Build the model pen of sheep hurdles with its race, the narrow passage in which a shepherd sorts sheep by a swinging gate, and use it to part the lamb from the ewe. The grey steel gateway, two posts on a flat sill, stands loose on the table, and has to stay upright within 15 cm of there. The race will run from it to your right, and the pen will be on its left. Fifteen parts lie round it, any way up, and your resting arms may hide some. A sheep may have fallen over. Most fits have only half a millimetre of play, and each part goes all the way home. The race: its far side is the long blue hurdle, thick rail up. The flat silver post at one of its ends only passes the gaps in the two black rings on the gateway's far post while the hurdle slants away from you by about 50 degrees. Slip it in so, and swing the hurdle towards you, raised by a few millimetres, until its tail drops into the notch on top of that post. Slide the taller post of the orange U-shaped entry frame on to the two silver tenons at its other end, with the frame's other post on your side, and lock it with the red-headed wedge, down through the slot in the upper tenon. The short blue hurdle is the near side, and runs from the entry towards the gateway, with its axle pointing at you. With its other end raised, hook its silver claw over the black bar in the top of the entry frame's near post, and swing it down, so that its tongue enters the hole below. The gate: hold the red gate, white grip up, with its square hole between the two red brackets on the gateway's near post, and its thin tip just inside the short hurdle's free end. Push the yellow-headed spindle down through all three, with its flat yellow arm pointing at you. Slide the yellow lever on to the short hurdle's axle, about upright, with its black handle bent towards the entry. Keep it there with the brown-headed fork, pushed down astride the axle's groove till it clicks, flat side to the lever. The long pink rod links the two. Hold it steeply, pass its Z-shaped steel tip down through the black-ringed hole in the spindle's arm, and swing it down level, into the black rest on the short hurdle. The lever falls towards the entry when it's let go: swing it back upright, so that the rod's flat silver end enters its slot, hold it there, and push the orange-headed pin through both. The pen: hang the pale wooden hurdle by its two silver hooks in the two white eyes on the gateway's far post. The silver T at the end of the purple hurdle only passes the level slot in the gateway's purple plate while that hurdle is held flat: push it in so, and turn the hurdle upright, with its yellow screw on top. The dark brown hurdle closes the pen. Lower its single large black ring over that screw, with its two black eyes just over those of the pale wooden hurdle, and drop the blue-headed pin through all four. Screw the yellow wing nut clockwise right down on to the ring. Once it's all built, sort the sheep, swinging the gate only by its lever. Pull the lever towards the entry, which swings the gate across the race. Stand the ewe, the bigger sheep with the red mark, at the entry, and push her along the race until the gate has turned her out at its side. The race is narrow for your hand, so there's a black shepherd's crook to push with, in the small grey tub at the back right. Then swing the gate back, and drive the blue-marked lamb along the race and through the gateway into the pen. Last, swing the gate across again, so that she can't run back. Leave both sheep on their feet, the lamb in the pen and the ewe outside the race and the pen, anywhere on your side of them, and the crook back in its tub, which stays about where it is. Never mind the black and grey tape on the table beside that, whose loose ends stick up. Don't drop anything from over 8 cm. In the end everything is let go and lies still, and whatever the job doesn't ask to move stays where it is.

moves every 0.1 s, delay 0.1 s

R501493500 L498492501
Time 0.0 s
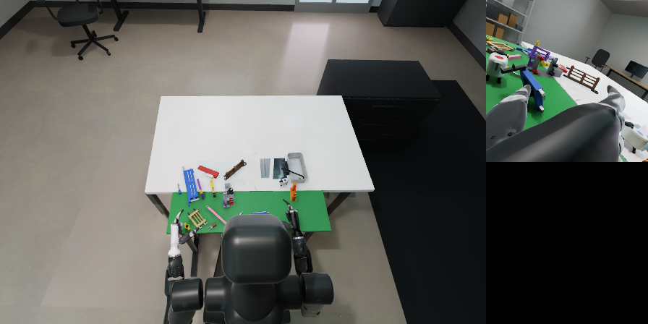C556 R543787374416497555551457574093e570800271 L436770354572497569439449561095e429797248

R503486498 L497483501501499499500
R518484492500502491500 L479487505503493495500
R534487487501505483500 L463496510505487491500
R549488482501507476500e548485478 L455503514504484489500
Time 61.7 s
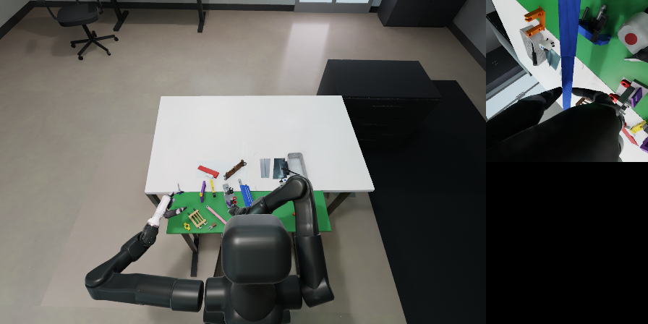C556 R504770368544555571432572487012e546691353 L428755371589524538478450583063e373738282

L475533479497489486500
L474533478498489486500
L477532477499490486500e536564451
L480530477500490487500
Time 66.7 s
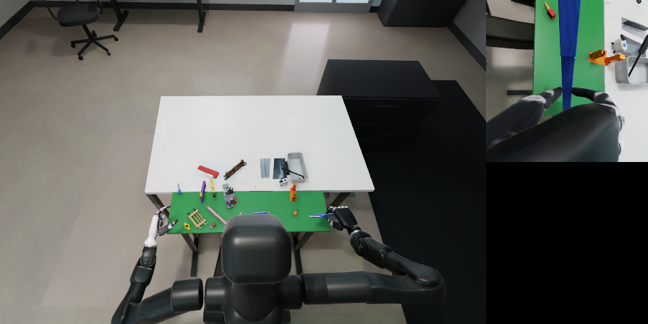C556 R596767358457583536498459591012e635700279 L415769360584500554451458576063e389771257

R499464501
R499455501
R489465511503496495494
R480480519504494491494
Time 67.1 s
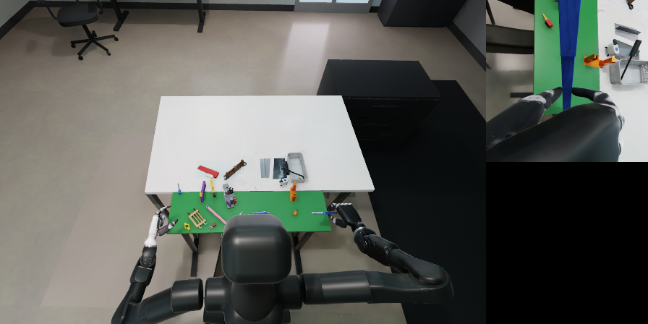C556 R595756358457583535498460592012e632691279 L415769360584500554451458576063e389771257

R472492522504493493494
R470495522504492495494
R474495520505494498494
R478493517505496500494
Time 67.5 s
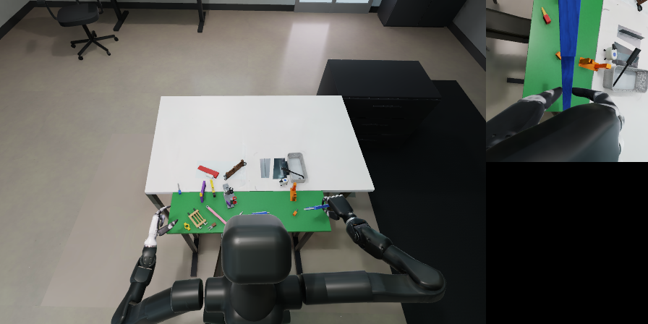C556 R587754364465588533486461591012e635701280 L415769360584500554451458576063e389771257

R484494512504497501494
R488495509503497500494
R492497507502498499494
R493497507502498499494
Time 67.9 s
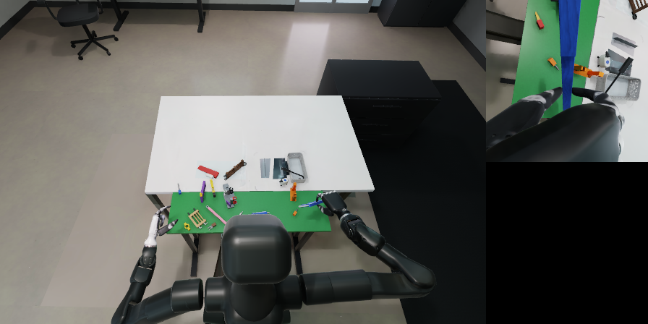C556 R583754368465588534482459589012e637712283 L415769360584500554451458576063e389771257

R493497506502498500494
R494496507502499500494
R494497506502499499494
R494497506502499498494
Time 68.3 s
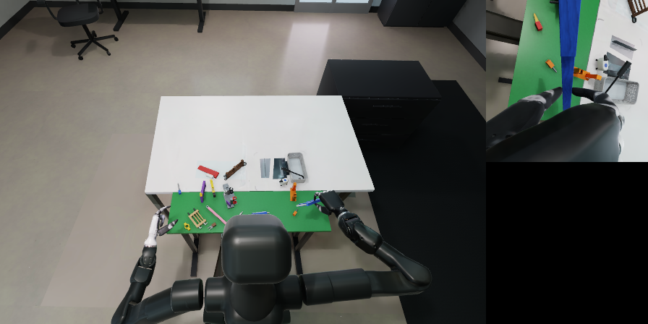C556 R580754369465588533480458589012e637715286 L415769360584500554451458576063e389771257

R494497507502499498494
R494496509503499498494
R493494509503499498494
R492494508503499498494
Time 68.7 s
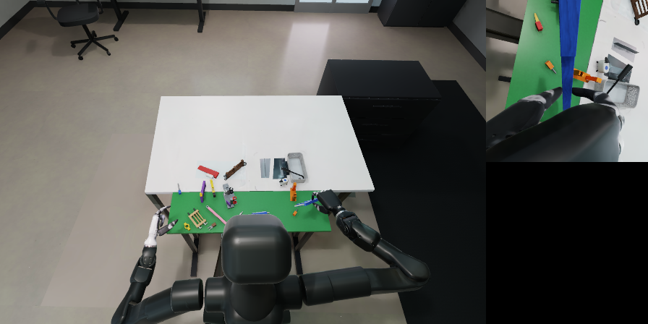C556 R578755370466588532477459588012e637714289 L415769360584500554451458576064e389771257

R493494508503500498494
R494494509503500498494
R488495514503496497494
R489494513504496498494e496491517
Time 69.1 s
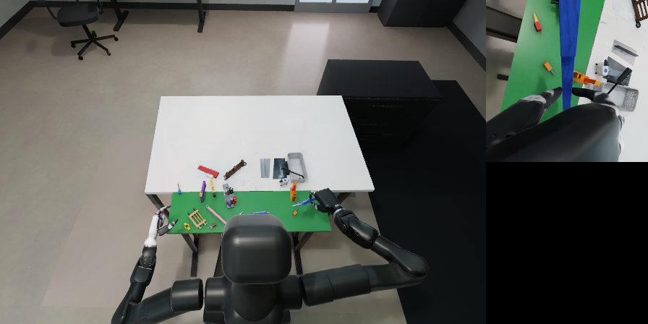C556 R576756372467589531473460587012e636712292 L415769360584500554451458576064e389771257

R491494508503498500494e497490511
R497491504
R498489505503499500494
R500495502
